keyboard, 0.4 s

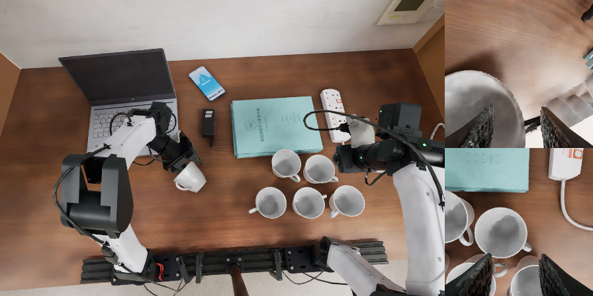R 322 608 203, -1 96 29, 99 -2 10, 40. L -94 731 221, 55 80 -22, 78 -41 47, 42. Camera 789, -1 93 36, 100 1 0

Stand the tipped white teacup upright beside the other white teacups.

R> a1
